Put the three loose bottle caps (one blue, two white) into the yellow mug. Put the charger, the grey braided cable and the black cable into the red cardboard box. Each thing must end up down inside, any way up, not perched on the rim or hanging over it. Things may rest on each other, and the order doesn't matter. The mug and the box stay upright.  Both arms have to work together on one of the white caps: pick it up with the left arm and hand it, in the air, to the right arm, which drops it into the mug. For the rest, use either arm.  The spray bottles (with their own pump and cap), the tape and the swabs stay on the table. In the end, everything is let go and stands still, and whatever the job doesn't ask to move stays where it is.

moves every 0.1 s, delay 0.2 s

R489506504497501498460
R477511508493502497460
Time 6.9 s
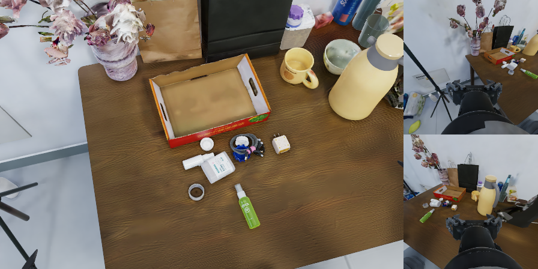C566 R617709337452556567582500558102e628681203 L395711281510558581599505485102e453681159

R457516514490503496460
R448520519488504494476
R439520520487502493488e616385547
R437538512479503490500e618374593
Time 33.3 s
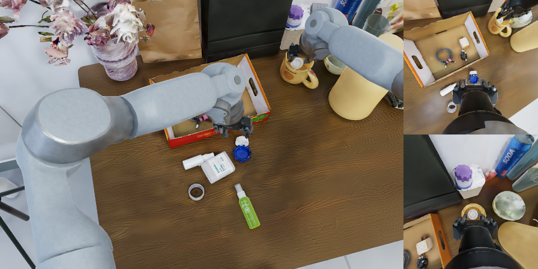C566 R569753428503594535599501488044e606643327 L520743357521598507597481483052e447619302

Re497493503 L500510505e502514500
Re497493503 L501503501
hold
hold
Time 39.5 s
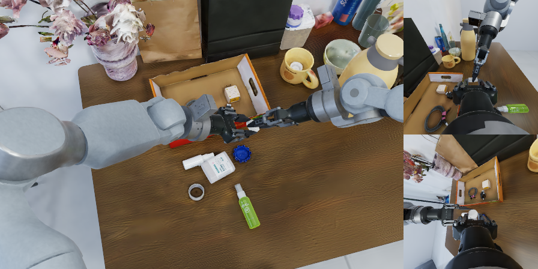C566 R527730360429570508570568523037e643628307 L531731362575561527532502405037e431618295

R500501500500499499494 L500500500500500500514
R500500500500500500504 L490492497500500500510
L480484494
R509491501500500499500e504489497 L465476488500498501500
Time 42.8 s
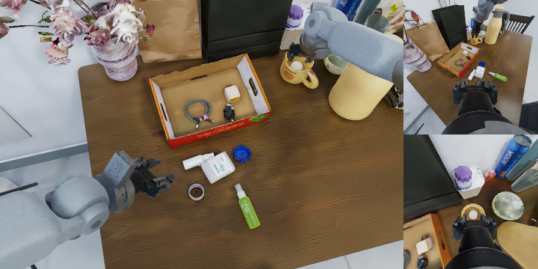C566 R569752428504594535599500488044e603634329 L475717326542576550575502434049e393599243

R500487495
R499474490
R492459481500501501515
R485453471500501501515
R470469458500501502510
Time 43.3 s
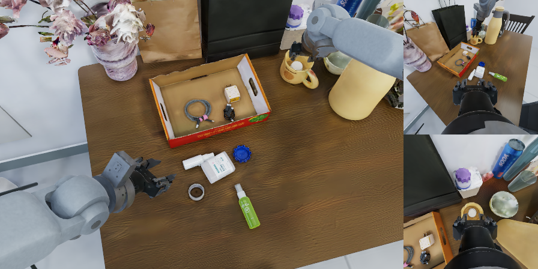C566 R570745424505594534599499487046e608630328 L475717326542576550575502434049e393599243

R461488450500502502500e523501489
R457501443498502501500e516514491
R456502443499503502500
R457502444499503502500
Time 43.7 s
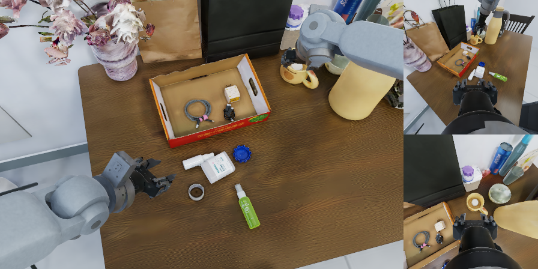C566 R561735408507594534598499482058e618624325 L475717326542576550575502434049e393599243

R459502444498503501500
R459502445499503501500e497524499
R457502445499502501500e494529500
R457504443498503502500
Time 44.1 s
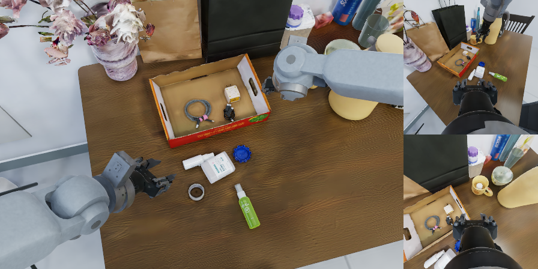C566 R547736385509594533597499475058e618628324 L475717326542576550575502434049e393599243

R457502445499503502500
R461510448499503501500
R464518452499503501500
R476528467
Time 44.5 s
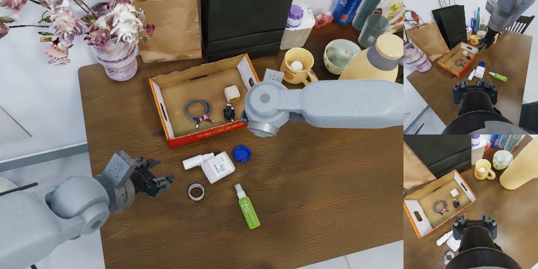C566 R532738363510595531595500468058e612636326 L475717326542576550575502434049e393599243

R486534480499501500500
R497529494
R499520501
R501509504
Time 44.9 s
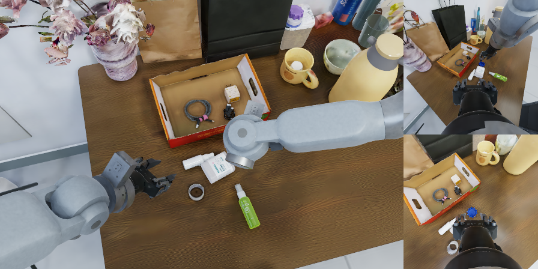C566 R524749351511595529594500465058e604644327 L475717326542576550575502434049e393599243

R500503501
hold
hold
hold
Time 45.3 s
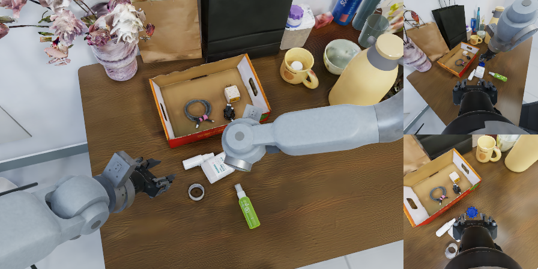C566 R524753351511595529594500465058e602646326 L475717326542576550575502434049e393599243

hold
R500507501500503500500
R500515503500506500500
R501518504500504500500
R502517505
R503514504
R503512503
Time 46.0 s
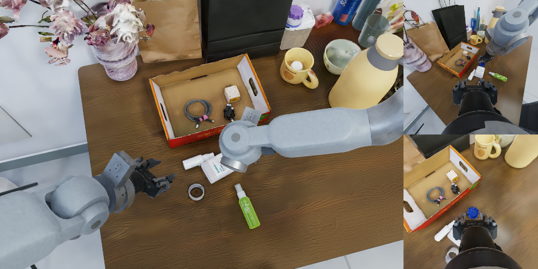C566 R524758353512595529592501461058e601649326 L475717326542576550575502434049e393599243

R502507502500500500494
R501502501500501500494
R501500500500501500488
R500499500500500500488
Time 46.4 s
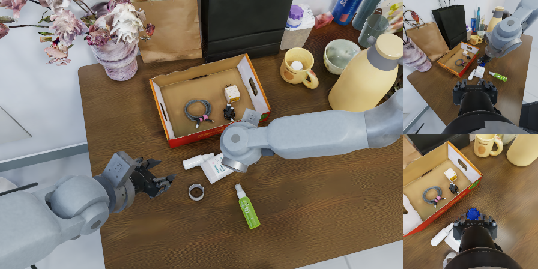C566 R524762354512595529592500460055e600651325 L475717326542576550575502434049e393599243

R500487500500500500488
R500474500500500500494
R499461502500500501494
R499455502500500501494
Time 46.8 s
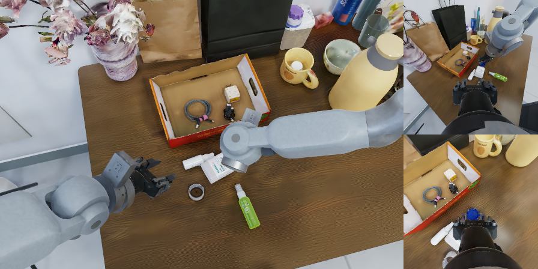C566 R525759353513595529592500460052e601650326 L475717326542576550575502434049e393599243

R499463503501500501504
R499474502
R501488500
R500494501
